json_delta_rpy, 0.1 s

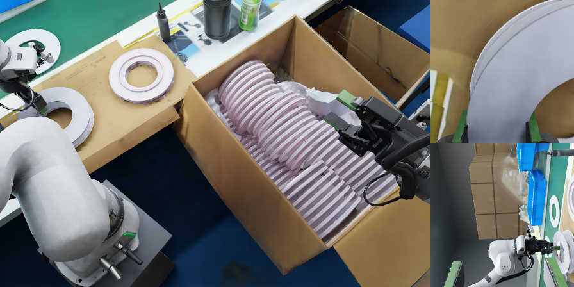R 436 19 318, 9 100 0, 0 0 -100, 72. L 104 703 50, 0 0 -100, 8 -100 0, 49. Camera 35 -7 863, 33 26 -91, 62 -78 0

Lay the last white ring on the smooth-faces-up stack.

{"right": {"grip": 0.80}, "left": {"position": {"x": -0.2, "y": 0.0, "z": -1.5}, "grip": 0.11}}
